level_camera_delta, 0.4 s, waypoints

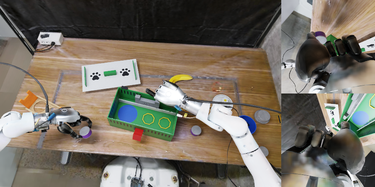R 63 803 410, -30 78 54, 70 57 -44, 50, tips -32 -131 241, -30 -192 242, -7 -144 142, 13 -146 137, 32 -150 128. L -261 916 273, 40 84 -36, 51 12 85, 46, tips -37 141 234, -38 201 235, -12 153 144, 5 159 133, 24 162 123. Camera 1038, 0 89 46, 100 0 0

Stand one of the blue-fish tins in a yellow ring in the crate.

R475464465497515532512t499504500i499495500 L534458522475495476454i500500500
